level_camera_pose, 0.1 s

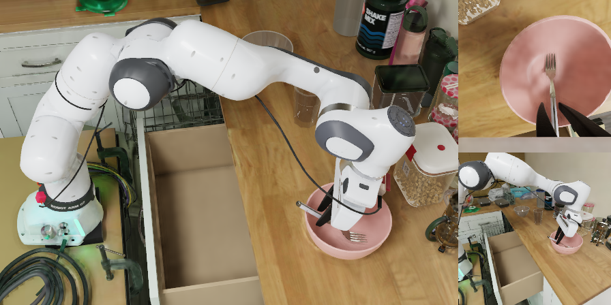R 213 1084 761, -31 95 6, -18 1 -98, 34. Camera 1436, 0 75 66, 100 0 0
R553771440469595506482501402034

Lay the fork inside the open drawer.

R553771440469595506482500402030
